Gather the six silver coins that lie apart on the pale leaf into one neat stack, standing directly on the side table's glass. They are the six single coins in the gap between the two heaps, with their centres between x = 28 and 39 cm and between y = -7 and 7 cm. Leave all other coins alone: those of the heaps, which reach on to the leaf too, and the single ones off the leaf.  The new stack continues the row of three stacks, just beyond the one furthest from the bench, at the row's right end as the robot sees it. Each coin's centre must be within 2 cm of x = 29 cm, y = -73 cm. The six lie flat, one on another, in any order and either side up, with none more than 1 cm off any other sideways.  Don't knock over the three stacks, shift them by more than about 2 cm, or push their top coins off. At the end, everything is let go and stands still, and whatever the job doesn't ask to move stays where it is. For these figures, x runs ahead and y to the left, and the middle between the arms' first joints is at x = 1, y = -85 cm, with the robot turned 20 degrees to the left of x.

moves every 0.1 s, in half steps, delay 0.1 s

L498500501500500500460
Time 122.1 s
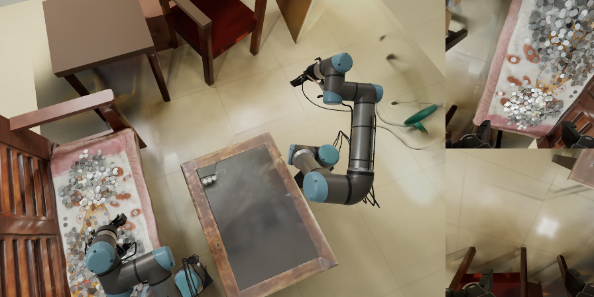C569 R594770447470587540423503437087 L387770272467586538424499435088

L498502501500500500460
L498502501500500500460
hold
L498502501500500500460
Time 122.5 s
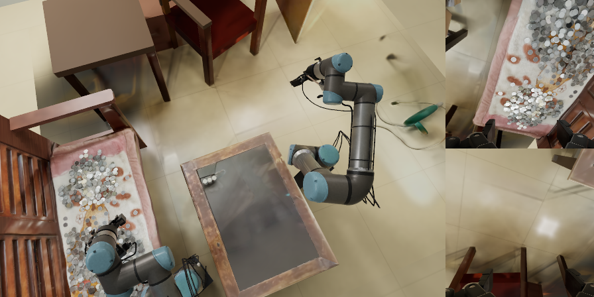C569 R594770447470587540423503437087 L387770272467586539424499435063

L498502501500500500470
L498500501500500500484
L498500501500500500485
L500500500500500500491
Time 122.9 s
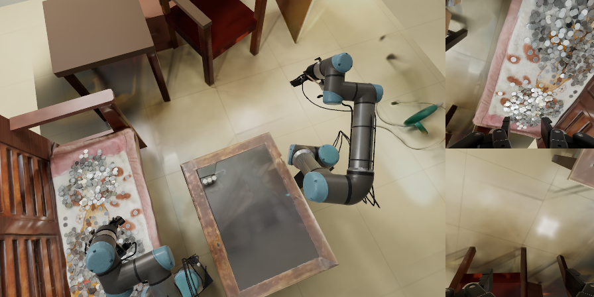C569 R594770447470587540423503437087 L387770272467586539424499435039

L496502505
L485506515498496496500
L470512532494490494500
L446524552492484489500
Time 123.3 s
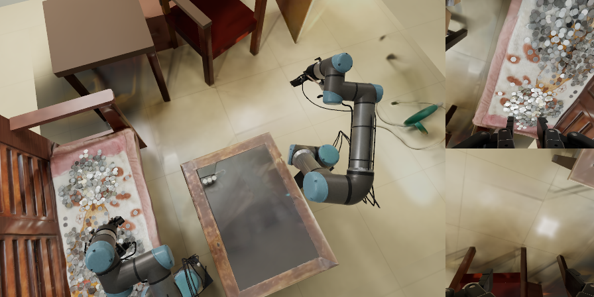C569 R594770447470587540423503437087 L386770273467586538424499435032

L421538572489476483500
L393558589487470480500
L368584601485464476500
L342612608483460473500
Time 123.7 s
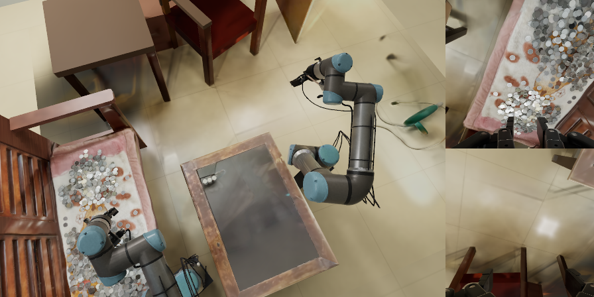C569 R594770447470587540423503437087 L378775281469590531430501429032

L322642607481456469500
L357620579485466476500
L346644572486462474500
L334670560486460474500
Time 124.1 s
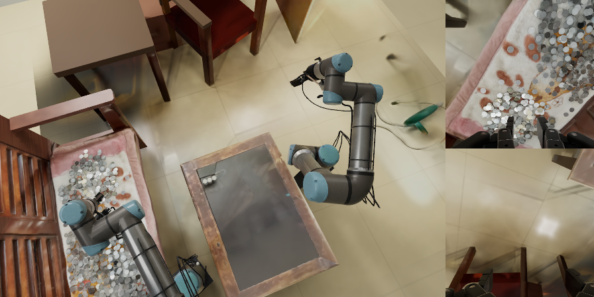C569 R594770447470587540423503437087 L359789293476595520443503418032

L316704551485456472500
L353668536488464477500
L349690524487464475500
L353704509487464475500
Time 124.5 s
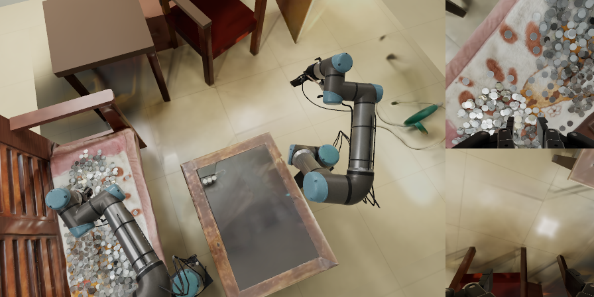C569 R594770447470587540423503437087 L338812300485598510459503409032

L350724496489462474500
L385678494491470480500
L394678484492470481500
L409664479491474484500
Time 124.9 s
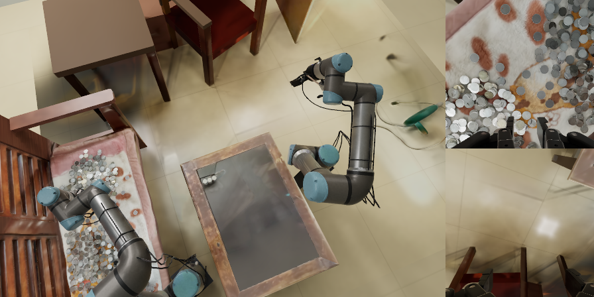C569 R594770447470587540423503437087 L322836300493600504472502404032

L421650476492476486500
L439622479493482488500
L460582485495488491500
L477550492497492495500
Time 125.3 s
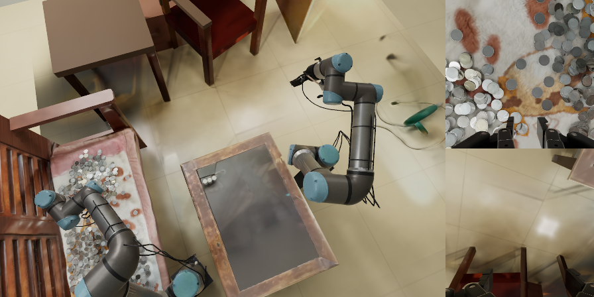C569 R594770447470587540423503437087 L313853297499600500481500402032

L488524495
L495512498
L497504499
hold
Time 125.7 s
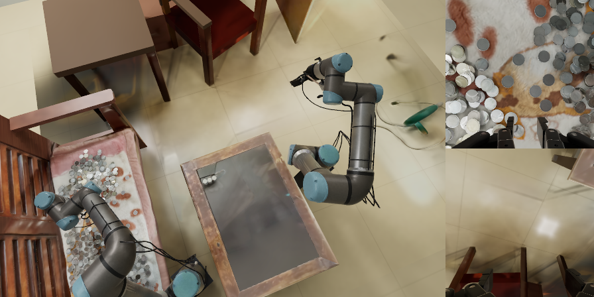C569 R594770447470587540423503437087 L312856296500600500483500401032

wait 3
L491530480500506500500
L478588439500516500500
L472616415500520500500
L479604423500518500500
